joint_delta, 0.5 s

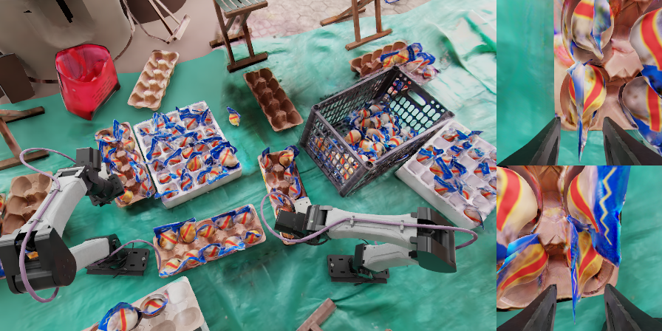R joints 73 80 48 -62 18 58, 105 -226 86, 27 -16 -95, 24 -94 23, 39. L joints 11 67 40 -52 3 -23, 205 432 86, 20 -1 -98, 54 -83 12, 35. Camera -132 -14 966, 47 -1 -88, 3 -100 2

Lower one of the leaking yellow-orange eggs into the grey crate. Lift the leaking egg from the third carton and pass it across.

R482503483525506484484 L498514494529511502485
